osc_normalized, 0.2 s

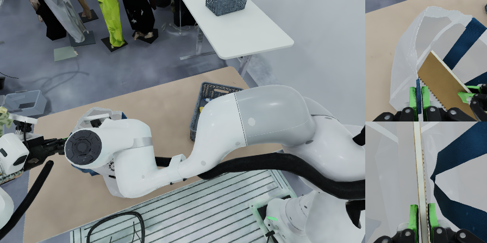R 450 196 156, 42 11 -90, 8 -99 -8, 10. L 501 302 233, 52 -50 -70, -54 -82 19, 6. Camera 133 20 774, 48 -17 -86, -35 -94 -1

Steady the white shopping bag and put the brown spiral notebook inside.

[0.000, 0.008, -0.035, -0.005, 0.002, -0.001, 1.00, 0.000, 0.000, 0.000, 0.000, 0.000, 0.000, 1.00]
